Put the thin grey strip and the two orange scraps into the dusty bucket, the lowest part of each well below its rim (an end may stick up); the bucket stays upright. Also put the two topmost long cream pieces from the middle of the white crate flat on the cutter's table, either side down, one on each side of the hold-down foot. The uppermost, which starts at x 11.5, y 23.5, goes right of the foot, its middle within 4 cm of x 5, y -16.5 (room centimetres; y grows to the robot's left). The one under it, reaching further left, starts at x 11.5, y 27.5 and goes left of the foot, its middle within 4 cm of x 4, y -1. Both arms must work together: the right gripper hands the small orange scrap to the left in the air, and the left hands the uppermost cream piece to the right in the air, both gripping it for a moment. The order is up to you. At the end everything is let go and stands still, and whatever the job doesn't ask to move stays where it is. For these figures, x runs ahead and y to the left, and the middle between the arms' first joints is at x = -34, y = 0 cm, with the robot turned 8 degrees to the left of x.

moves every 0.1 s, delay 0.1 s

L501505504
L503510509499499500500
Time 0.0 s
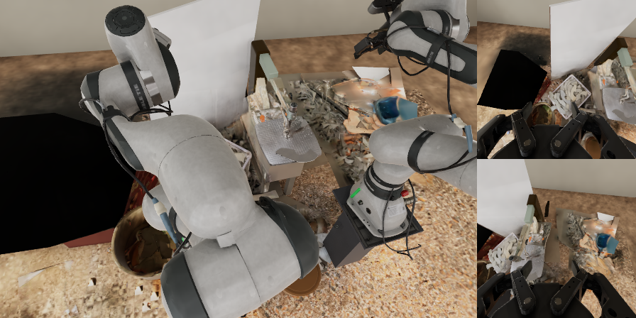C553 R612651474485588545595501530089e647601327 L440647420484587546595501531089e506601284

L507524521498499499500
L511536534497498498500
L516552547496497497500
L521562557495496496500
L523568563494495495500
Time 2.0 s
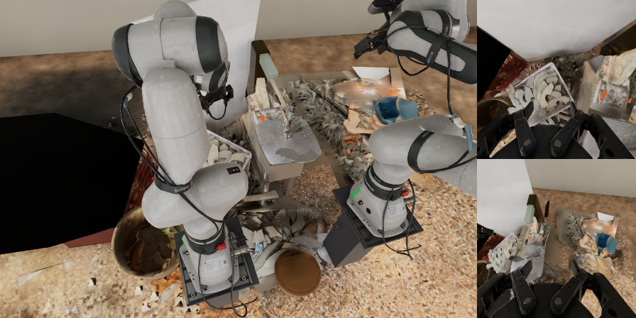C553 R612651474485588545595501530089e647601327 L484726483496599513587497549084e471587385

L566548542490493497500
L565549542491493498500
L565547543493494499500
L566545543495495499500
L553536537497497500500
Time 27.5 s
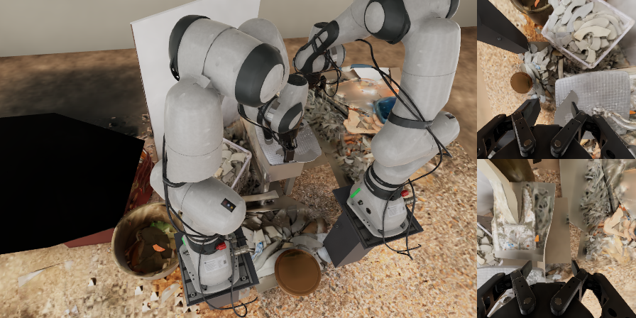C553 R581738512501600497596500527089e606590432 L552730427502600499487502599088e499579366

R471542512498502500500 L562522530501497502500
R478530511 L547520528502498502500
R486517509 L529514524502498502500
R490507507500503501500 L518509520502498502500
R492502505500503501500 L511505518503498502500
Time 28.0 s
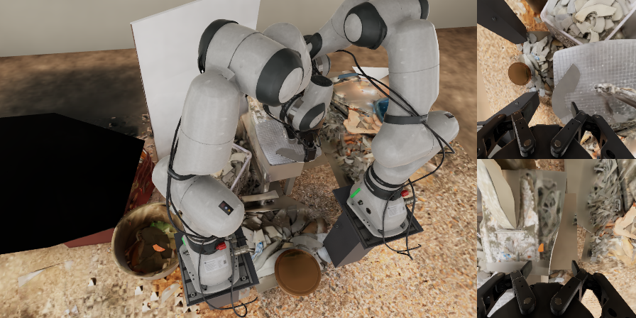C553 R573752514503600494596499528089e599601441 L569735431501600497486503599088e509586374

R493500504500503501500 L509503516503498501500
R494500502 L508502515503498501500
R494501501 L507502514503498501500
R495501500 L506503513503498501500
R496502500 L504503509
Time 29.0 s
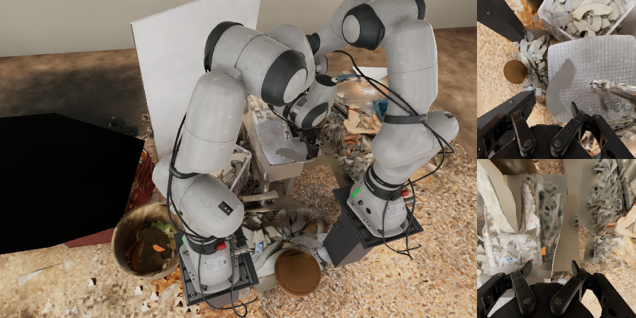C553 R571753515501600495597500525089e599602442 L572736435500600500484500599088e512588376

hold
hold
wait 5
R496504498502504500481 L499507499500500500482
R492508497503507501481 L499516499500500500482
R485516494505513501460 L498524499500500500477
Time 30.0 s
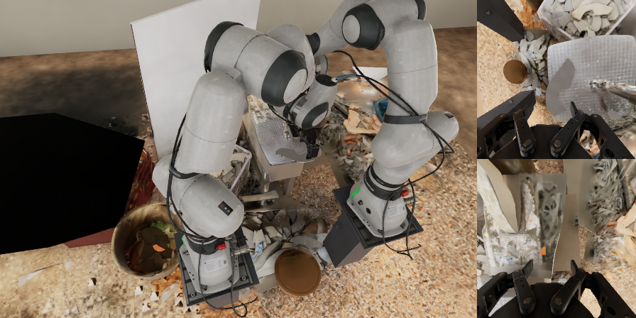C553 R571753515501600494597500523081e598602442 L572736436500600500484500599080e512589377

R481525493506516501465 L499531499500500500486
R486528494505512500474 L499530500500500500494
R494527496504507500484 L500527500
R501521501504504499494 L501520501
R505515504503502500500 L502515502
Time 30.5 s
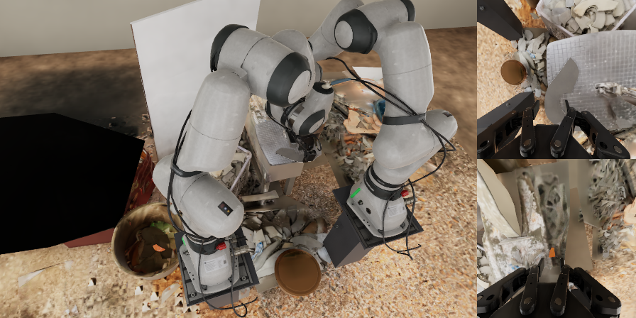C553 R564760511500600497600501510040e594605443 L571744435500600500484500599061e515591379

R505510506503501500500 L502512502
R503508506 L503511503
R502506506 L503510503
R502506506 L503510503
R502505506 L503509503e509507502
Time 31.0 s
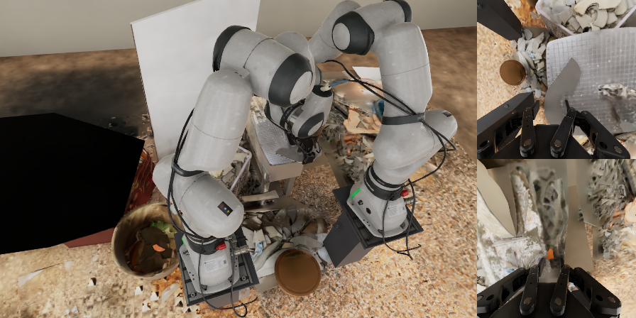C553 R565762511500600497600500508040e593607444 L571746435500600500484500599061e516593380

R502505506 L503508503e509507501
R502505506 L504508503
R502505506 L505507502
R502505504502500500493 L504506501499499499494
R502504502501500500493 L502504501499499500494
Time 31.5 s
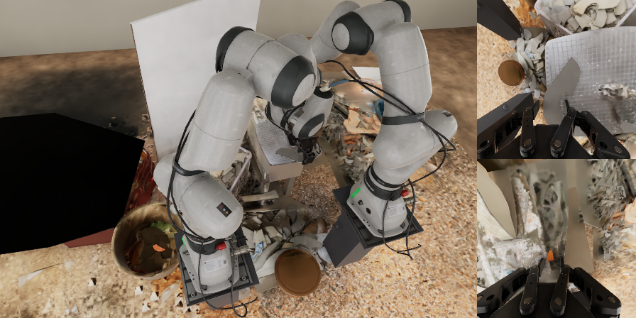C553 R565763512500600499600500508040e593607444 L571747435500600501484499599060e517593380

R502504501501500499486 L501501501499500500490
R501504499500500499492 L499498499499501500494
R501504498500500499486 L499497499499501500490
R501502497500499499493 L498498497499501500494
R501502497500499499488 L498498497498501500489
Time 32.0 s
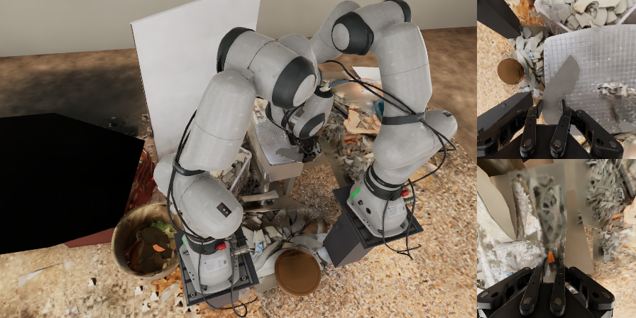C553 R565762513499600500600501508019e593607444 L572747436500600501483499599043e518594380

R502502496499500499493 L497497495498501500494
R503502496499500499483 L497497495498501500460
R503502496499500499486 L497498495498501501463
R503502496499500499486 L497498495498501501463
R503502496499500499486 L497498495498501501463
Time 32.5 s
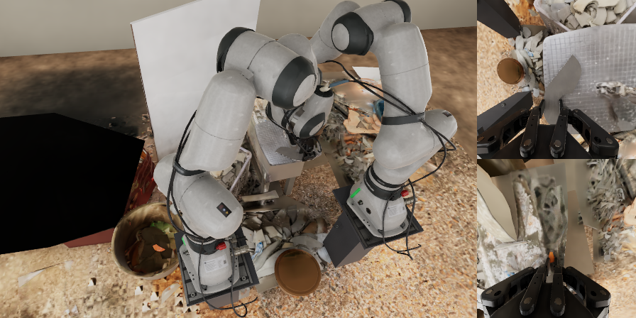C553 R565762513499600500600501508014e593607444 L572747437501600502483499599037e518594380

R503502496 L497498495
R503502496 L497498495
R503502496 L497498495
R503502496 L497498496
R503502496 L498498498
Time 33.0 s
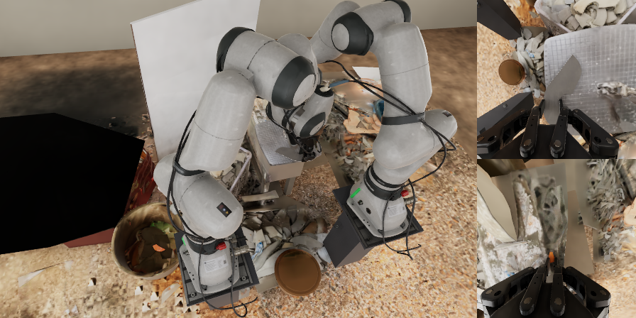C553 R565762513499600500600501508014e593607444 L572747436500600500484500599037e517594380

R503502496 L499498499
R503502496 L499498499
R503502496 L499498499
R503502496 L499498500
R503502496
R503502496
R503502496
R503502496
R503502496
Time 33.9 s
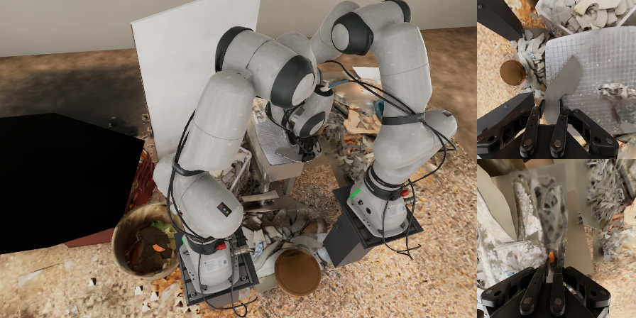C553 R565762513499600500600500508014e593607444 L571746435500600499484500599037e517593380

R503502496
R503502496
R503502496
R504498496 L501498499
R504495497 L502495498
R506485496 L503488495
R509475496 L504481492
R514457495 L480475487
R516439494 L455472483
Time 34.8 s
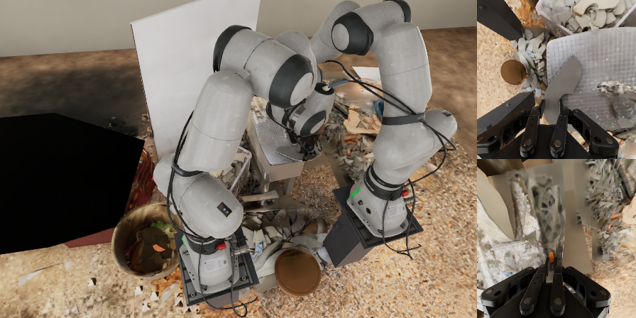C553 R567762513500600500600500507014e594606443 L572743435500600500485500599037e515591378

R515422493501497501490 L431472481
R515413490502494502490 L417471481
R510404487504488505490 L411476485
R506400485505483507490 L412482488
R502396484507478509490 L414492495
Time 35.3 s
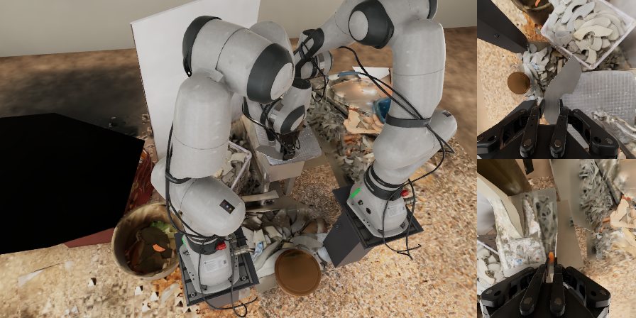C553 R571740515498600502599501511014e601593433 L547735429498600498484502599037e502582370

R498393483509475510490 L416501500503500498490
R494393481510474511490 L417508506503500498490
R491394480510473512490 L418512509503501498490
R482405476511472513490 L418513512
R475416473511470513490 L419514514
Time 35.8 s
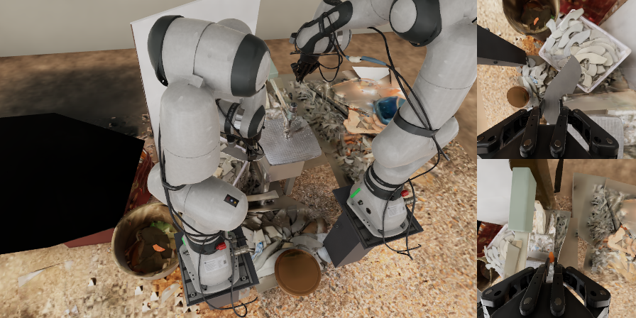C553 R568702513482598512590511542014e614578412 L509738429500600498484502599037e490578367

R460436466512469513490 L419515515
R449451461513468513490 L418517516
R435467455514467514490 L417519517
R427477454516466514490 L416521518
R425484455517467514490 L417522517
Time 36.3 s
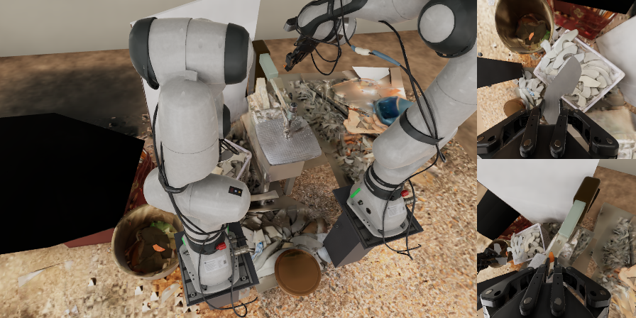C553 R547687501460591513565518574014e619574398 L477742431502600499484501599037e481579373

R426488457517468513490 L419524516
R432493459516471512490 L425527508
R437497462515474511490 L431530501
R444507465513478509490 L438533489
R449514468512481508490 L443536480
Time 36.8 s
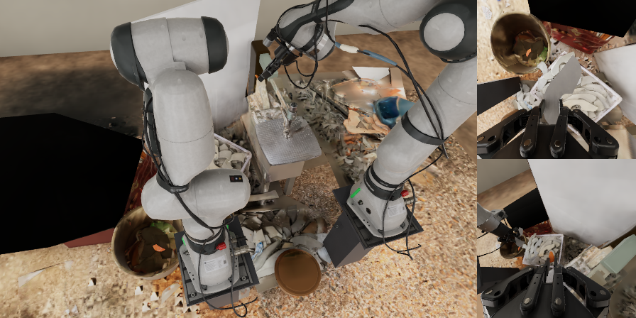C553 R522687485443582508535515593014e615574397 L451748429501600499484501599037e470584380

R454521470511485507490 L449538468501502501490
R455524471510487506490 L454540459
R455525473509488505490 L460542448
R454525473509488505490 L464542441
R453525474509489505490 L466543437
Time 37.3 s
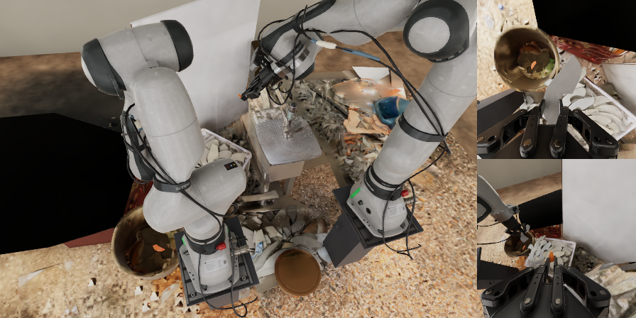C553 R506699470436576503517510598014e606576401 L431760411501600499484501599037e452591383

R453525474509489506490 L467543437
R456523477509490505490 L468544438502503500490
R459521480508490505490 L468545439502503500490
R467513488507493504490 L471552446
R474506494507494503490 L473559454
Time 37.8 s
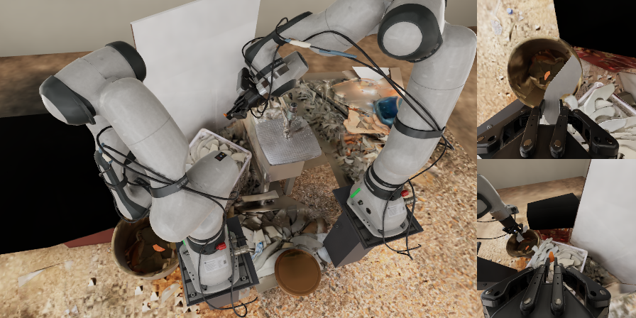C553 R493711457431573499504506600014e595581406 L419773383501600499485501599037e428604377

R482497501506497503490 L479573472
R487491504505498502490 L485586485
R491488505505499502490 L491598497501503501490
R493487504505499502490 L494605503501503502490e469615510
R493487504504499502490 L496610505501503502490e478617507
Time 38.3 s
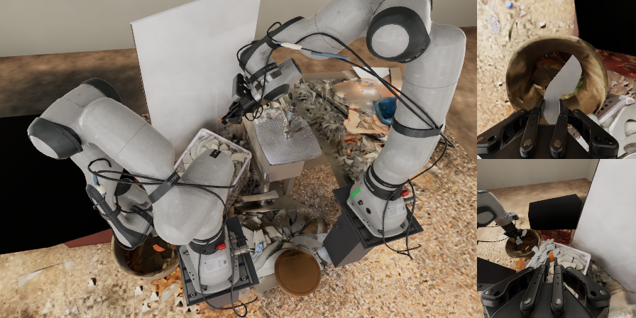C553 R489715456430572498502504600014e591584408 L414795372502600499485501599037e411628374

R494488503504499501490 L497611505
R495489502503499501490 L497598505
R497491501 L496584504
R500493501 L495562503502500503490
R502495502 L495544503502500503490
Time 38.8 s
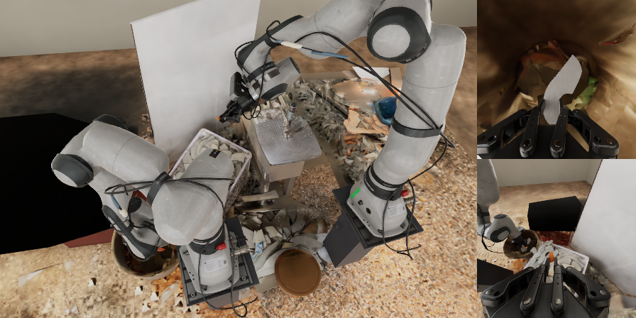C553 R487713456430571500501501600014e591584408 L414826372503600499487502599037e406658375

R503497501 L496528503
R503499500 L497518503
R502500498 L499513503501500501514
R502501497 L500511502501500501510
R502501497 L501509501500500501521
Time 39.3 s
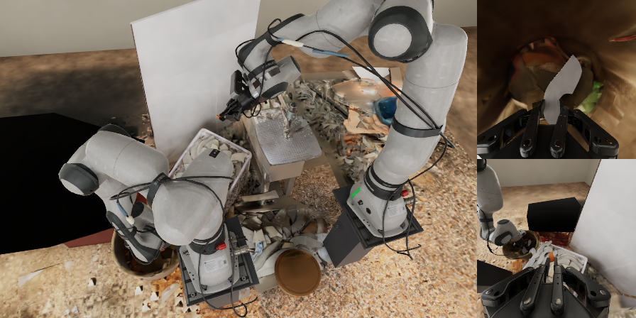C553 R487711457430571501501500600014e592584408 L413834373501600500486500599040e407667374

R502500497 L502507500500500501514
R501500498 L501504499500500500510
L501502500
hold
hold
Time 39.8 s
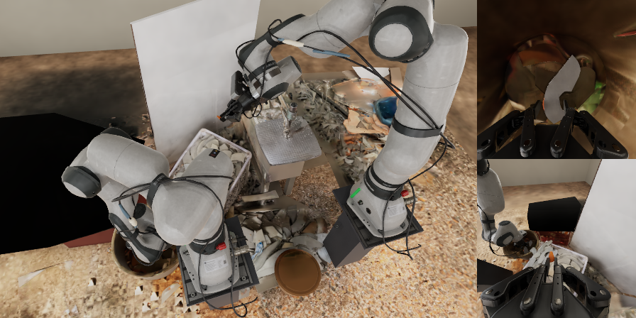C553 R487712457430571500501500600014e592583408 L413836373500600500486500599057e407669374

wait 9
L500492499
L500486499
L501467499
L502450499
L502428499
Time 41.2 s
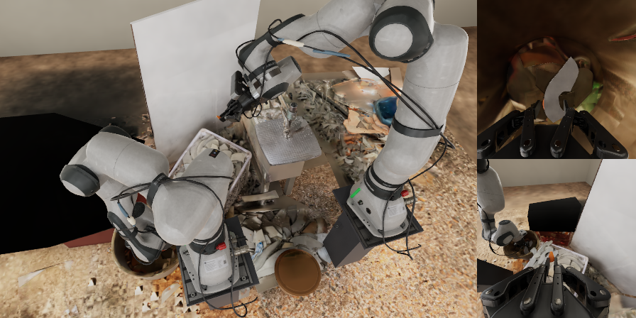C553 R487711456430571500500500600014e592583408 L413832373500600500487500599057e407663374

L502412498
L503402498
L504398498
L504400504
L504403510500501498500
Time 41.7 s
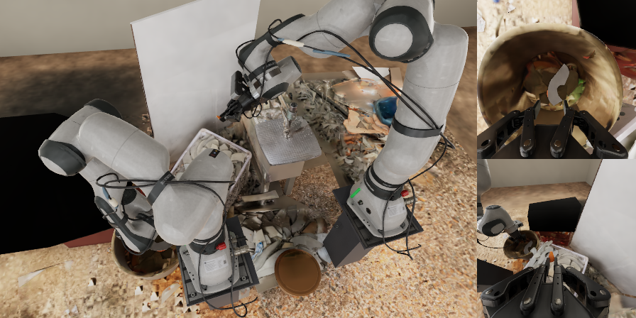C553 R487712456430571500500500600014e592583408 L411806374499600501487499599057e408639374

L500410524500502498491
L496416534500502498491
L491423547500503498486
L488428557500503499492
L489433562501503499487
